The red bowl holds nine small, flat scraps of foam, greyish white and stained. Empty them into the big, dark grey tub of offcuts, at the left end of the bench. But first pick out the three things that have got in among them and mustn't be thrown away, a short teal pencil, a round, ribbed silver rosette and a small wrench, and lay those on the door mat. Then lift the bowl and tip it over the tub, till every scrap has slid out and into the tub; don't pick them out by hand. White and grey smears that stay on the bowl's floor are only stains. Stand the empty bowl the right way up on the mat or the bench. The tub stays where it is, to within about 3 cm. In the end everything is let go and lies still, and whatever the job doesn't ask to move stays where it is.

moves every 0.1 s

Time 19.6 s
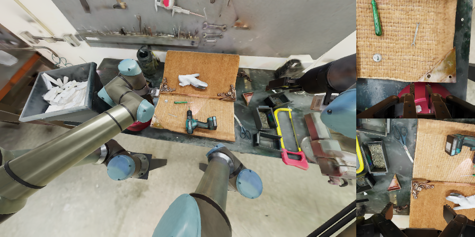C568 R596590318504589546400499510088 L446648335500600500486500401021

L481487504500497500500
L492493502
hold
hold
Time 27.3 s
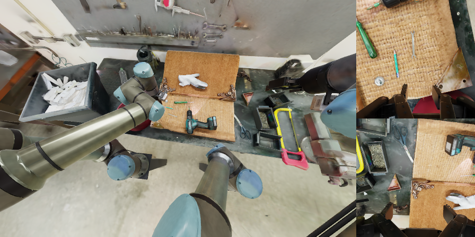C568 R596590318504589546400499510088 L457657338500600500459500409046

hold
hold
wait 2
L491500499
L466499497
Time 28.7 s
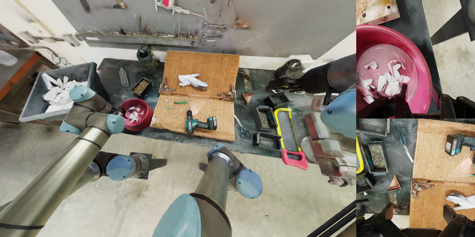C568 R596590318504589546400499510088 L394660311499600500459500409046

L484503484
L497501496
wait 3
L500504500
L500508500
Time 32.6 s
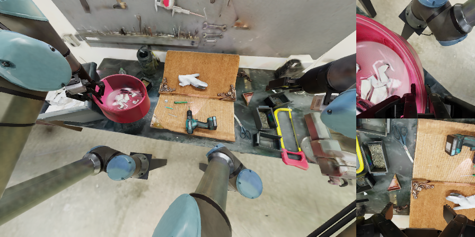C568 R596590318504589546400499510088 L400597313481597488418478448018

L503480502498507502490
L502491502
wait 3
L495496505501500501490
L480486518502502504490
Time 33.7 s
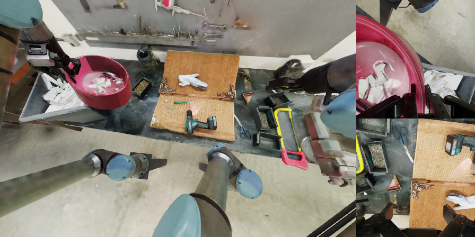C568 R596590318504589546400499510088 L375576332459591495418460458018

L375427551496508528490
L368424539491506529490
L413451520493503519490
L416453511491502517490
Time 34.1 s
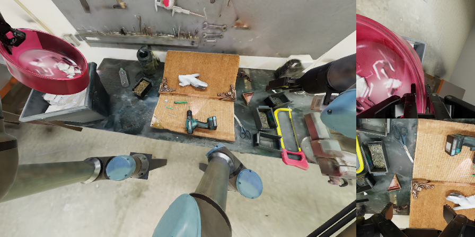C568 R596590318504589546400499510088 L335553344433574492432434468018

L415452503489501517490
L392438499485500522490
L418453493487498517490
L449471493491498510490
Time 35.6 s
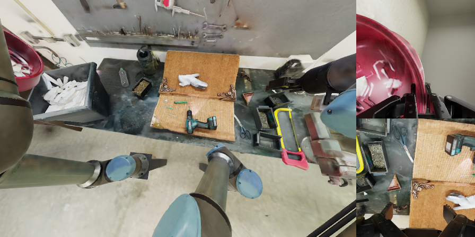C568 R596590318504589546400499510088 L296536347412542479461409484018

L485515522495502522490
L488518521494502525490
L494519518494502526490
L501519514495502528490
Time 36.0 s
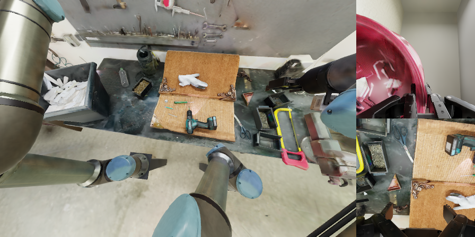C568 R596590318504589546400499510088 L292542354403512480490401492018

L509520509495503528490
L516519502495503529490
L522519496495502528490
L528517490495502527490
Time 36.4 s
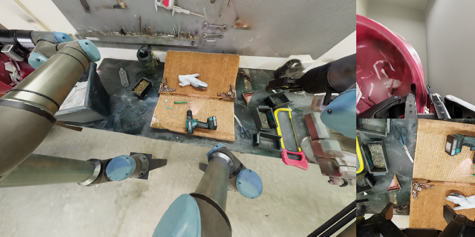C568 R596590318504589546400499510088 L298549355404476483525403498018

L531515487496502524490
L531514485496502521490
L528510484498502518490
L523508487498501514490
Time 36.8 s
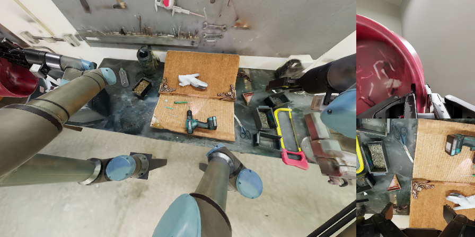C568 R596590318504589546400499510088 L308554349414451487549413501018

L515505491499501508490
L507502496500500503490
L502501500
hold
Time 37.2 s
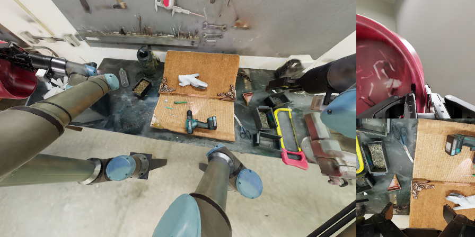C568 R596590318504589546400499510088 L311555348416447487553415501018

hold
hold
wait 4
L501499501501502499490
L506496505503505496490
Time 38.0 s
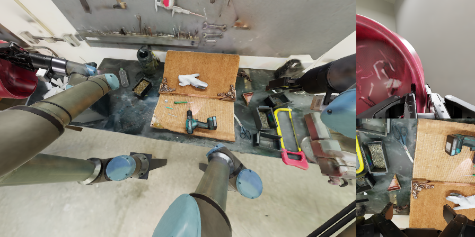C568 R596590318504589546400499510088 L312555348415448488552415500018

L514492509508510491490
L523488513512514486490
L531486515516518481490
L540487515519521477490
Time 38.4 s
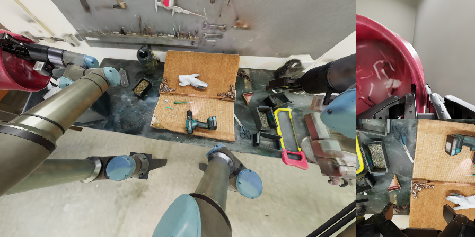C568 R596590318504589546400499510088 L320551353406465498534408479018

L549488512521523473490
L557492506521524469490
L563495497520523466490
L566501487518522463490
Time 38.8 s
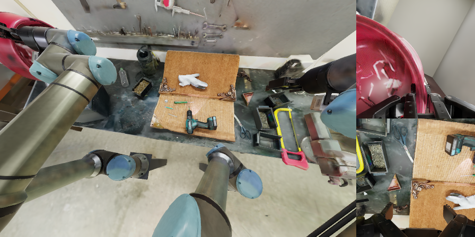C568 R596590318504589546400499510088 L341549355402501522488413453018

L567506477516520462490
L566510467513518461490
L562514459510515462490
L555516454507513464490
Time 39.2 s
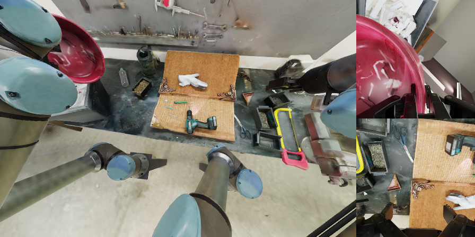C568 R596590318504589546400499510088 L364553344420539545441438448018

L545518451504510467490
L536518452501509471490
L527517457499507476490
L519513466498505483490
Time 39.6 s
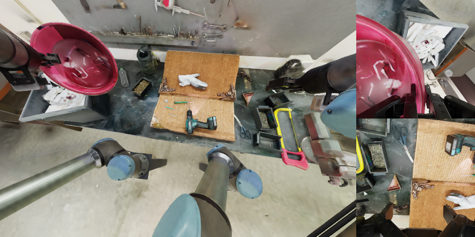C568 R596590318504589546400499510088 L377559328443563553418463455018

L511509479499502489490
L504503490500501495490
L500501497
hold
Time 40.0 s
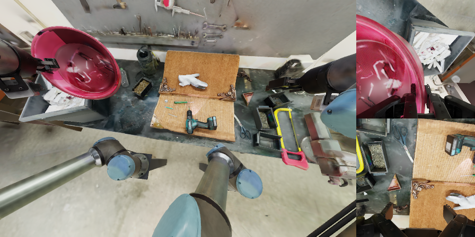C568 R596590318504589546400499510088 L379560324448567553415469457018

hold
hold
L502507500499498499490
L506527501496495495490
L512556502492489489490
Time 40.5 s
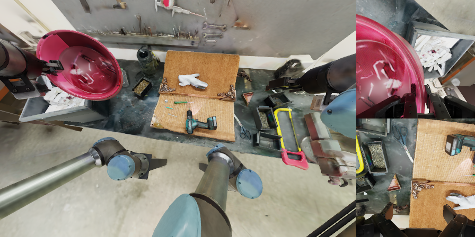C568 R596590318504589546400499510088 L380566324449570550416471454018

L515585502489484484490
L516606500487479479490
L515622495487475476490
L513629489487472473490
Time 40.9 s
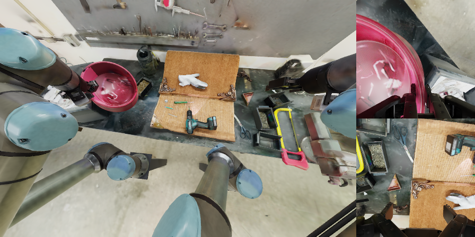C568 R596590318504589546400499510088 L386604323460588525424484437018

L511629481488471472490
L509620475489472472490
L509605471491474474490
L509586471493477478490
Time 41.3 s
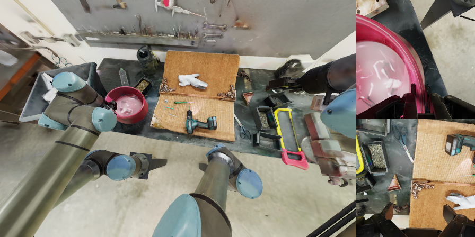C568 R596590318504589546400499510088 L389645315487599504446496416018

L508564474496481482490
L506539483498488489490
L503516492499495495490
L501504498
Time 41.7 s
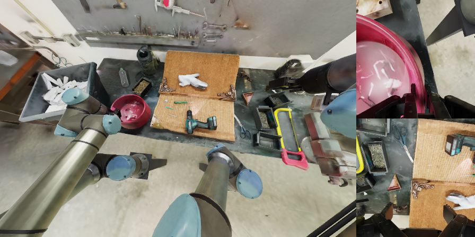C568 R596590318504589546400499510088 L391659309500600500458500409018

hold
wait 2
L500504500
L500508500
L500512500
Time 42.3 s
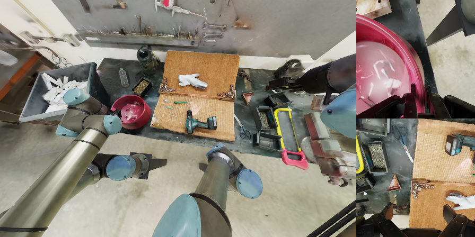C568 R596590318504589546400499510088 L391660309500600500458500409018

L500513500
L500514500
L500514499
L501514499
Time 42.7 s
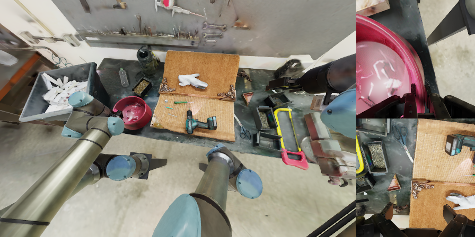C568 R596590318504589546400499510088 L391665309500600500458500409018

L501513499
L501513499
L500513499
L500511499
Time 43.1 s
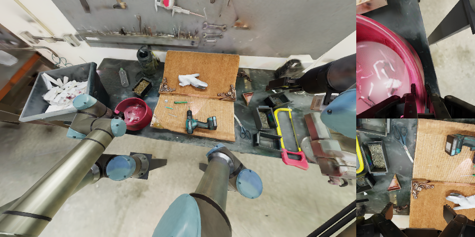C568 R596590318504589546400499510088 L391670309500600500458500409018

L500508500
L500504500500499499528
L500503500500499499528
L500501499500499500528
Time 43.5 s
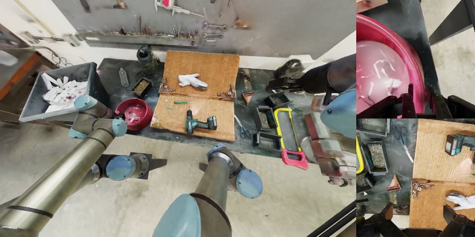C568 R596590318504589546400499510088 L391671309501600500459501409032

L500501499499500500519
L500491499499500500507
L500481499
L502462500501500500540
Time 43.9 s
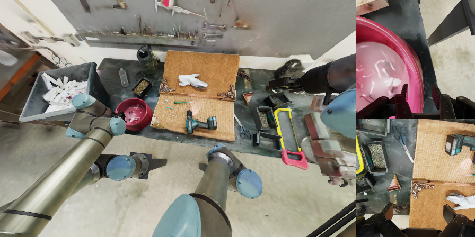C568 R596590318504589546400499510088 L391667309501600499459500409045

L504453501501500501540
L510446502501500501540
L515447502500500501530
L519448502500500500518
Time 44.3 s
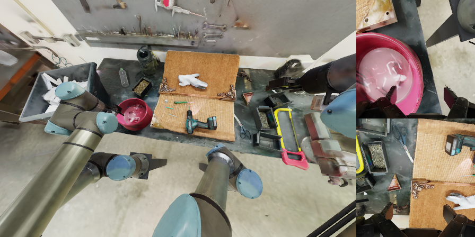C568 R596590318504589546400499510088 L395649309500600500459500409085

L520448503500500500506
L517459503
L514468502
L507485500
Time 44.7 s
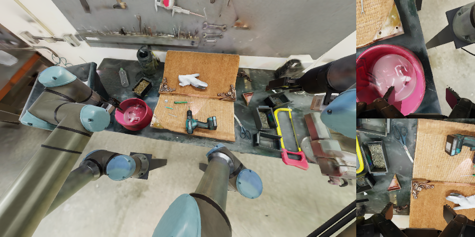C568 R596590318504589546400499510088 L401635310500600500459500409087

L503492500
hold
hold
hold
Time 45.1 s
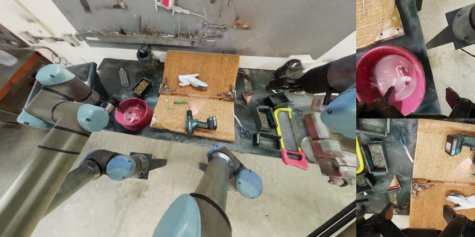C568 R596590318504589546400499510088 L401634310500600500459500409087

hold
hold
hold
hold
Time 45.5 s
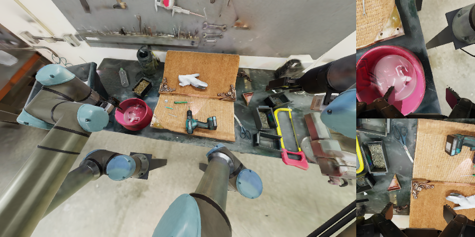C568 R596590318504589546400499510088 L401634310500600500459500409087

hold
hold
hold
hold
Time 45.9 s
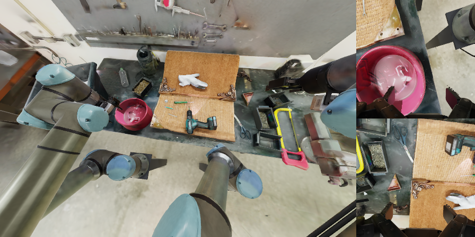C568 R596590318504589546400499510088 L401634310500600500459500409087

done
